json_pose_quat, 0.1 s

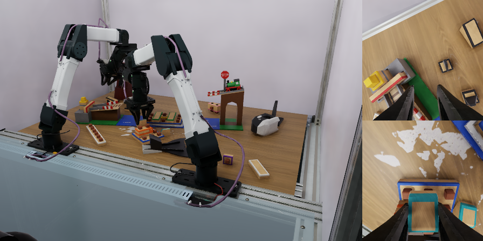R 222 52 63, -1 0 -100, 87 -50 -1, 30. L 386 340 151, 0 53 -85, 93 -32 -20, 27. Camera -722 -550 503, 85 38 -37, 41 -91 0
{"right": {"position": [0.222, 0.052, 0.063], "rotation": [0.003, -0.865, -0.502, 0.004], "gripper": 0.030}, "left": {"position": [0.386, 0.340, 0.151], "rotation": [0.228, -0.796, -0.539, -0.156], "gripper": 0.027}}

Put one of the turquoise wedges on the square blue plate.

{"right": {"position": [0.227, 0.051, 0.060], "rotation": [-0.001, -0.865, -0.502, 0.001], "gripper": 0.018}, "left": {"rotation": [0.229, -0.795, -0.539, -0.156]}}
